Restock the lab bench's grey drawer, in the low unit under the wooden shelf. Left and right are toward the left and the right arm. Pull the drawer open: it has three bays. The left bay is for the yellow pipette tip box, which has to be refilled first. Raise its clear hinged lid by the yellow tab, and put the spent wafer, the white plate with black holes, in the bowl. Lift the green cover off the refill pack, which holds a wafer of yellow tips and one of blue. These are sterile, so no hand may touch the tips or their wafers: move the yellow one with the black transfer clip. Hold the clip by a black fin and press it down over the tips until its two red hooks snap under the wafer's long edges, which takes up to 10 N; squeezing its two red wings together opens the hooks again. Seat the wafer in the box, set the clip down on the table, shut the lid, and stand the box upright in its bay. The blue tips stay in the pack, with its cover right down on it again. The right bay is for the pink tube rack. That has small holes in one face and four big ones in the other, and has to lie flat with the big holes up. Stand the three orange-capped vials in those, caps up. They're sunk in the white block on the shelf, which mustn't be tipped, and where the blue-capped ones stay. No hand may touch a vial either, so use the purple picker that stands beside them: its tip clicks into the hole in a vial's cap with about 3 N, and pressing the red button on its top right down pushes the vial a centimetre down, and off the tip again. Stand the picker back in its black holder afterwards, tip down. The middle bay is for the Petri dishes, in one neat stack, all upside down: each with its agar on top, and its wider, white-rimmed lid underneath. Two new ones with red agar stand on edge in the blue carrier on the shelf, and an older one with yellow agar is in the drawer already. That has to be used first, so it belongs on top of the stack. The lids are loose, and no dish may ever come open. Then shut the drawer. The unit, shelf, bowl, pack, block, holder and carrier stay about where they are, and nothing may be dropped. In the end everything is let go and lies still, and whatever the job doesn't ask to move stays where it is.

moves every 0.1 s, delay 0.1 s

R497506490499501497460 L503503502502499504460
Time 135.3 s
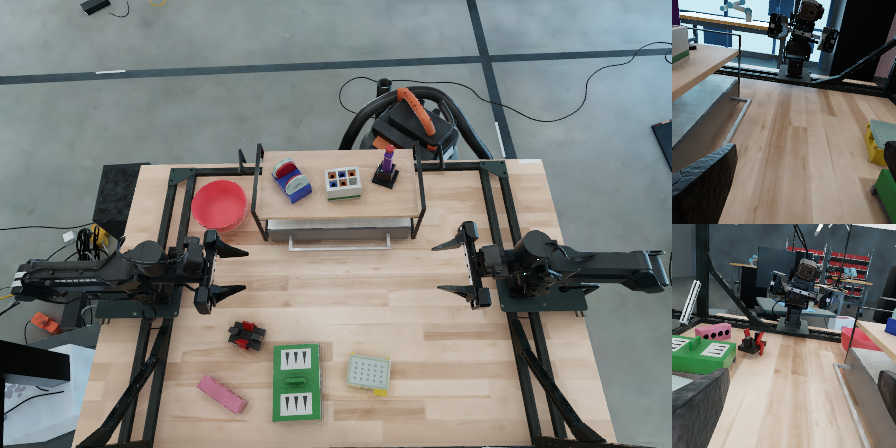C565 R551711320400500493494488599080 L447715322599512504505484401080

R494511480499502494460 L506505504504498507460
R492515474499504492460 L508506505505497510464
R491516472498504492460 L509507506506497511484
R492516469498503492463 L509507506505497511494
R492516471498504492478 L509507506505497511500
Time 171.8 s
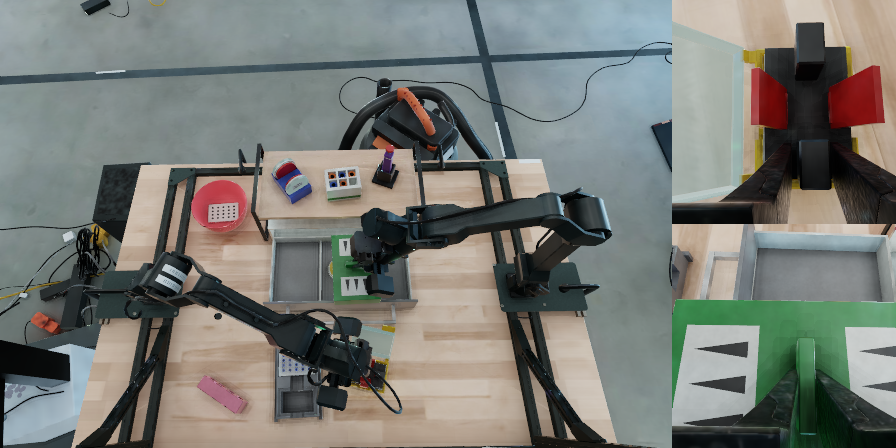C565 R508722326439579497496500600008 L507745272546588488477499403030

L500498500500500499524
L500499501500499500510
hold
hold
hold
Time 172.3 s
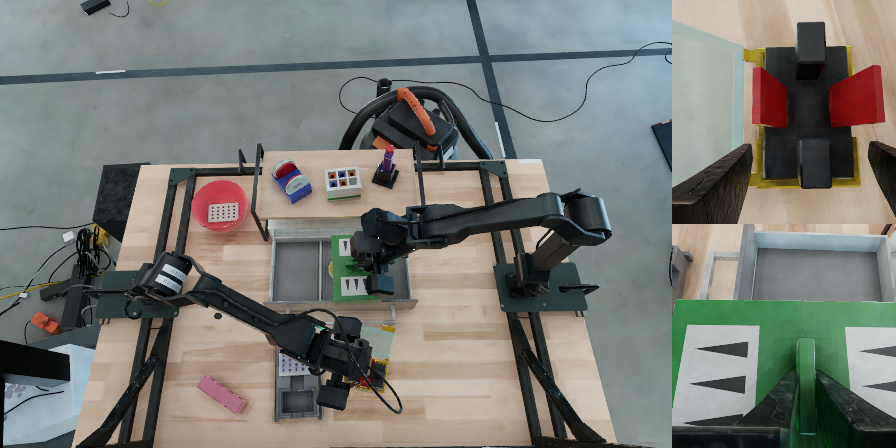C565 R508722326439579497496500600008 L507744272546588488478498403063

hold
L506497499
L513493497
L515489496
L513491497
L510494498
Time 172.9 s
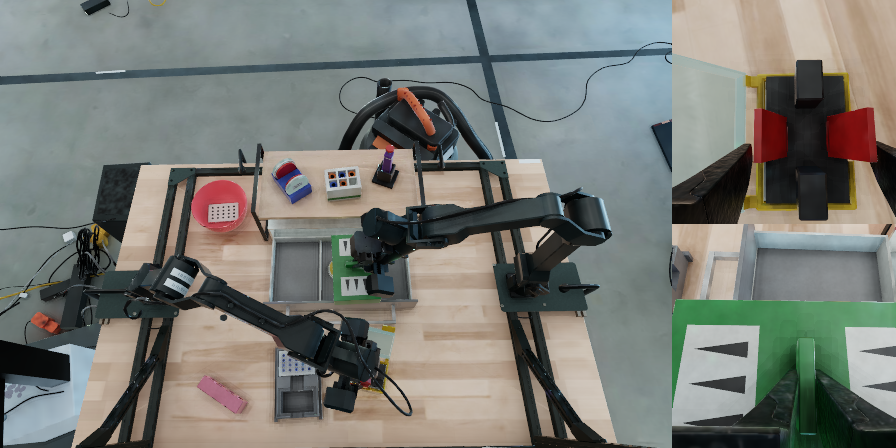C565 R508722326439579497496500600008 L512742271546588488478498402063

L507495498
L503498499500501500460
L501498499500501500460
L500500500500500500460
L500499500500500500467
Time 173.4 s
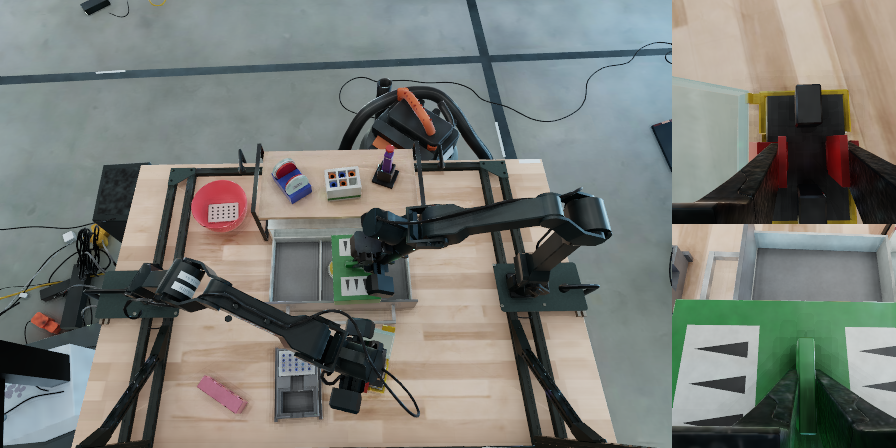C565 R508722326439579497496500600008 L514741270546588488478499403034

L500500500500500500467
L501499499500500499467
L500494500
L499489499
L499483499
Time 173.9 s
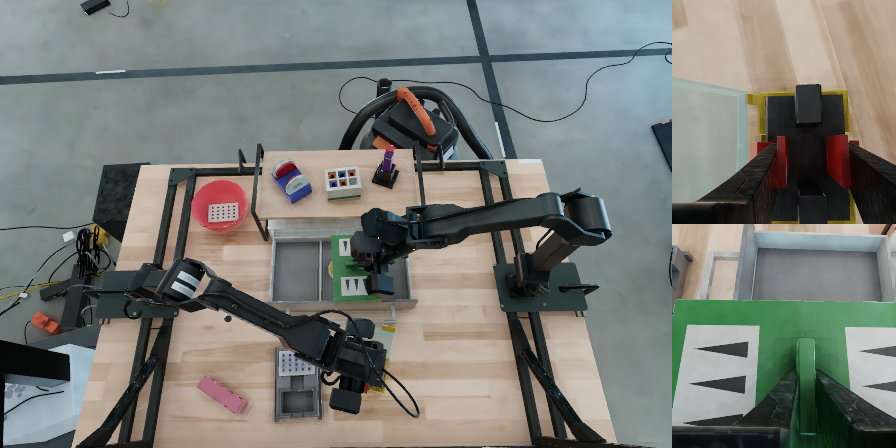C565 R508722326439579497496500600008 L514739270546588488477499403034

L500481499
L499481499
L499480500
L500488501
L500495500
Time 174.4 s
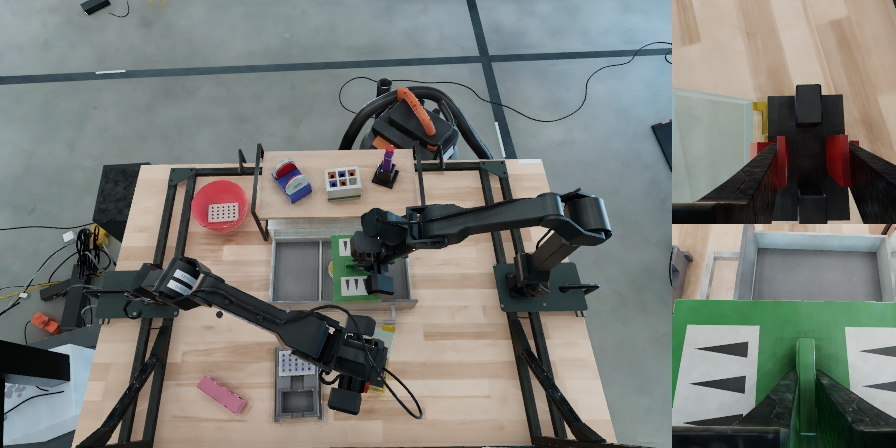C565 R508722326439579497496500600008 L514731270546588488477499403034

hold
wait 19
L489501503
L478502508
L470502510
L467502510
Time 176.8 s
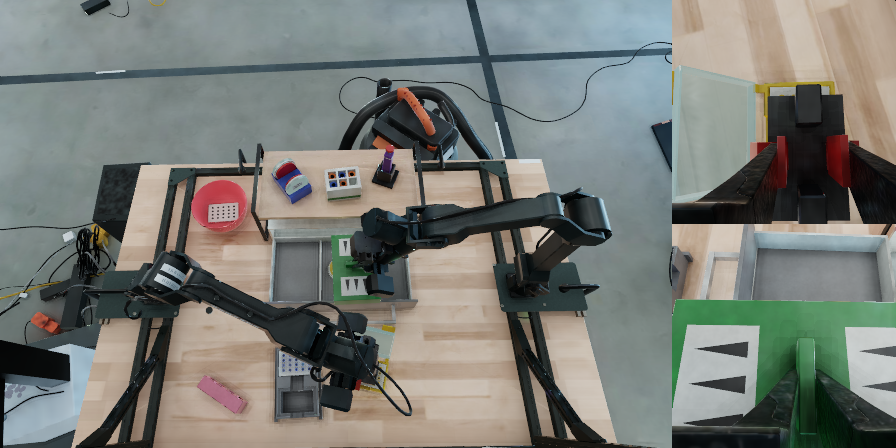C565 R508722326439579497496500600008 L508731272546588488477499403034

L467502510
L467502510
L466501510500500501490
L465501510
R497500493 L465502511
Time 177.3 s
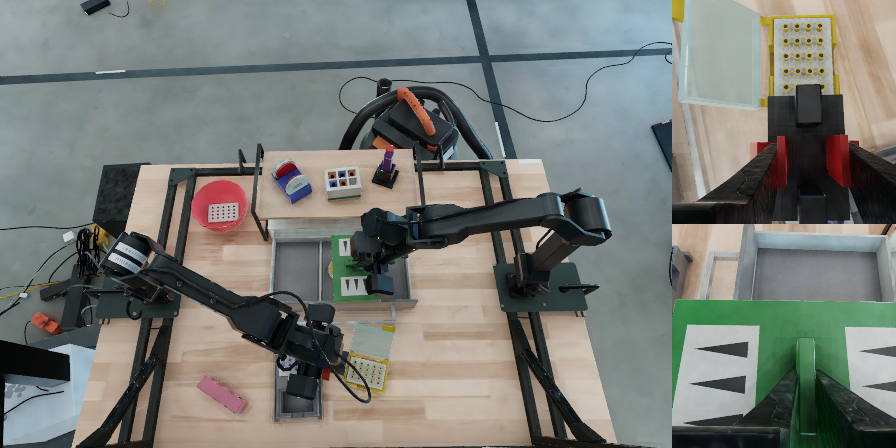C565 R508722326439579497496500600008 L491731277546588488477499403034

R492499485 L465502511
R489499483 L466502511
R486499478 L466502511
R483499472 L466503510
R482499469 L466503510
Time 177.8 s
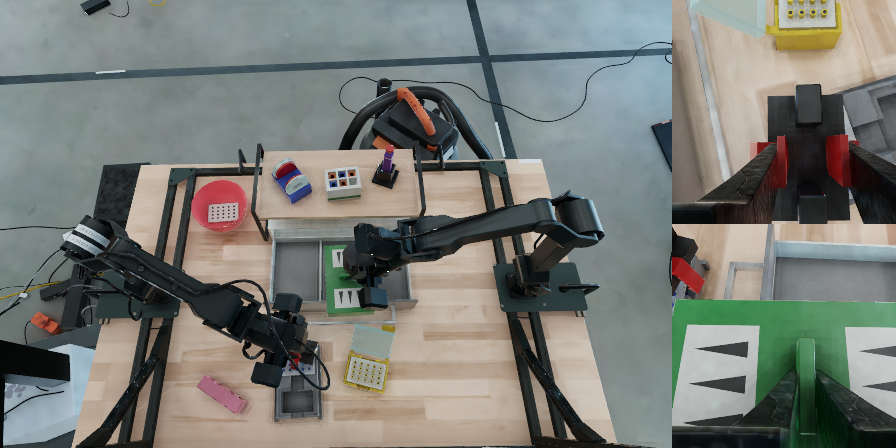C565 R503722317439579497495500600008 L474731283546588488477499403034

R481499469 L466505511
R481500469 L466506511
R481500468 L466507511
R482503469 L467510510
R482504469 L467513510501500501490
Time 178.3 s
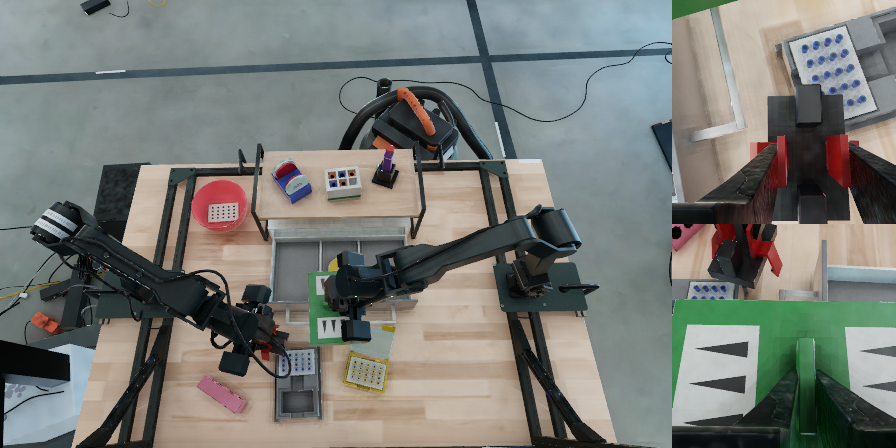C565 R494722301439579497495500600008 L457734288546588488477499403034

R481505469 L468514510
R481506469 L475514508
R481508469 L481516506
R482508470 L485515504
R482510470 L492515503
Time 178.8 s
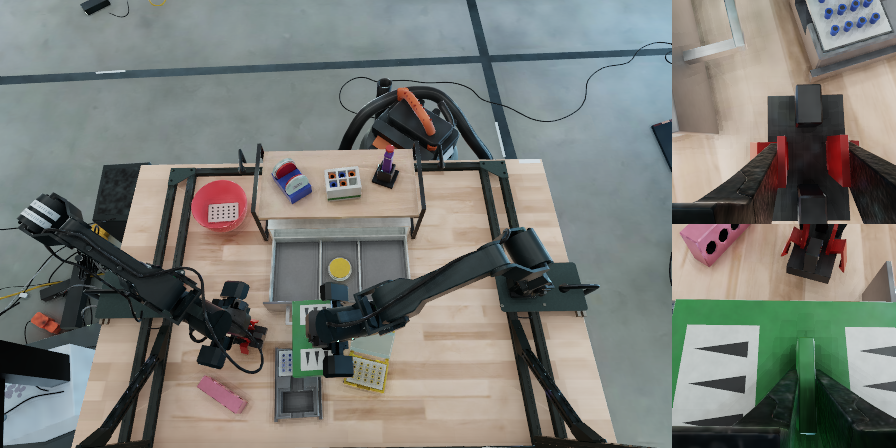C565 R485726285439579497495500600008 L444740292546588489477500403034

R482510470 L497516501
R481510470 L501515500
R482511470 L500509499
R483511472 L500503500
R488508479
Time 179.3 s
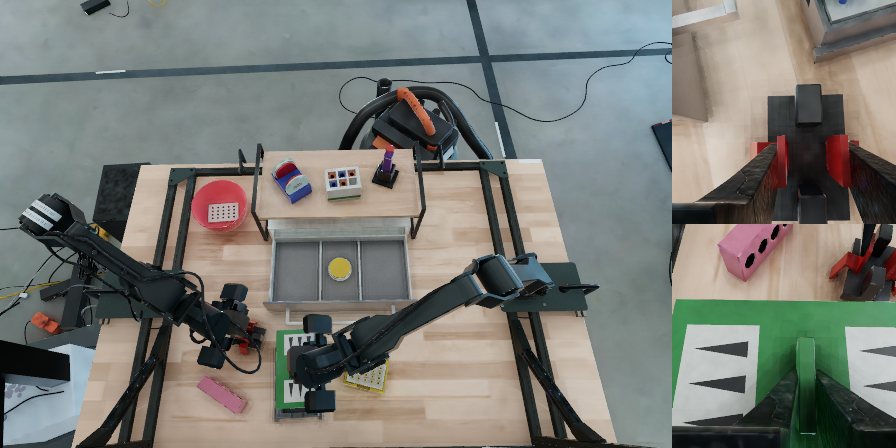C565 R476732270439579497495499600008 L442746293546588489478499403034

R492511489
R495516495
R498512498
R500510499
R499510500
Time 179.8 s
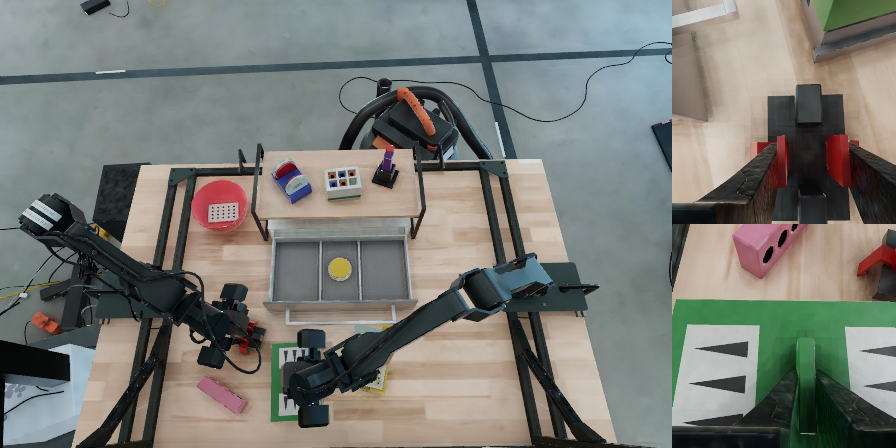C565 R473738265439579498495499600008 L442746293546588489478499403034

R499512500
R500508500
R500507501
R499505501
R499505501
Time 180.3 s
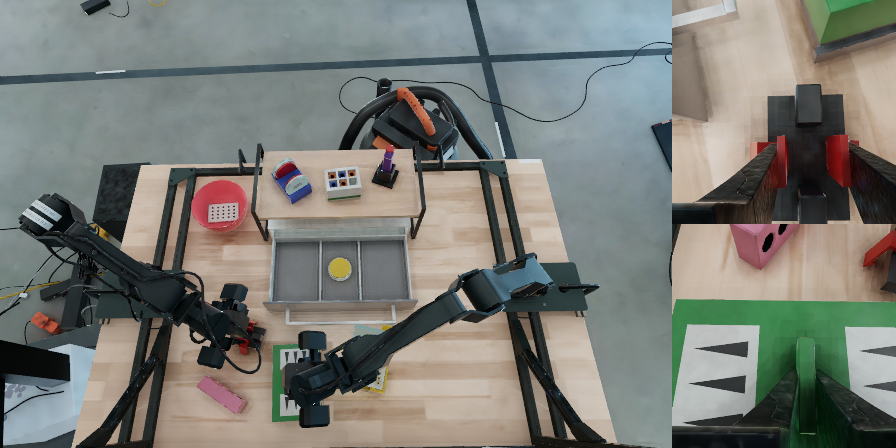C565 R473742265439579498495499600008 L442746293546588489477499403034

R500505500
R500506501
R499505501
R500506500
R500503500
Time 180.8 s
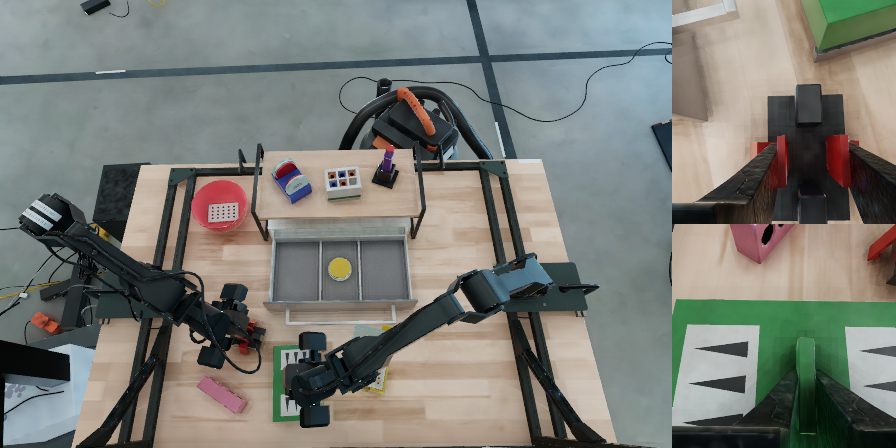C565 R473745265439579498495499600008 L442747293546588489477499403034

R500502500
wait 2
R500502501
hold
R500501501500500500514 L500500500500500500533
R500501500499500500514 L500500500500500500533
R501501500500500500512 L500500500500500500529
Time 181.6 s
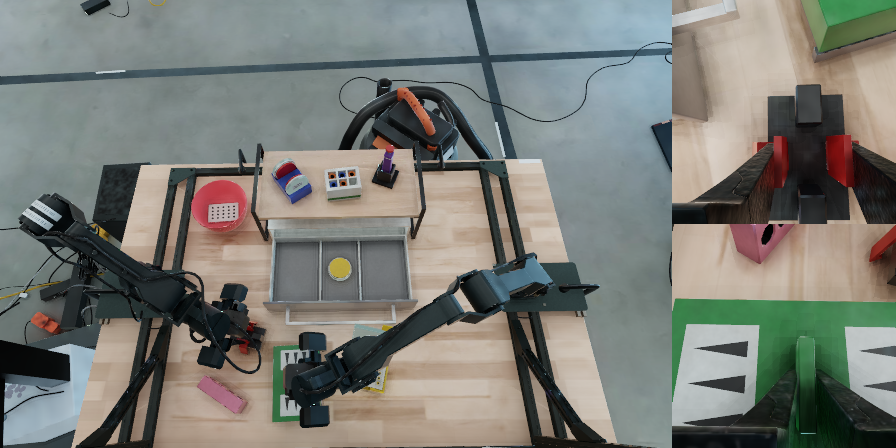C565 R473745265439579498495499600014 L442747293546588489478499403046

L499500500500500500510
hold
hold
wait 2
R502488500
R503476501
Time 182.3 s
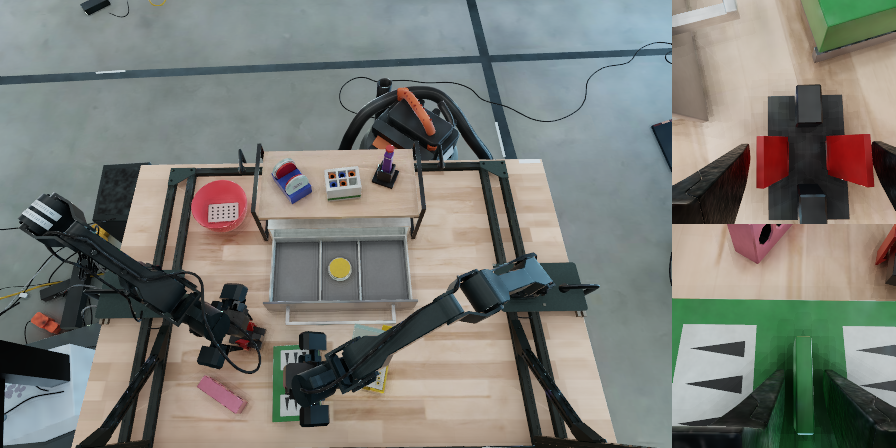C565 R473745266439579498495499600021 L442746293546588489477499403066

R515477507500502501479 L500492499
R526484512500503502479 L500484499
R531491514500504502489 L500480499
R532492514500504502500 L492484489500503501484
R533493515500504503500 L484489479501507503484
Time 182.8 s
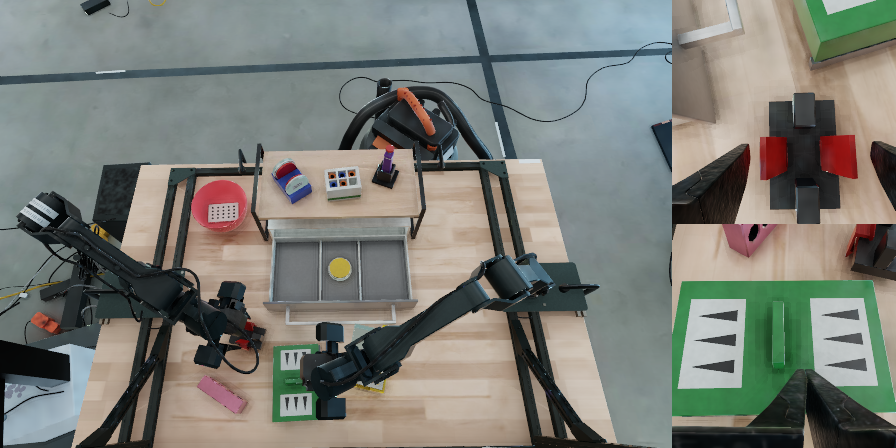C565 R484737270438578500499499600000 L442741292546588489476500403063

R534495516500504503500 L481492474501508503490
R520496510500503502500 L488495484500505502500
R520496510500503502500 L487498482501505502500
R526494513500504502500 L482500475501507503500
R534496515500504502500 L477501469501509503500
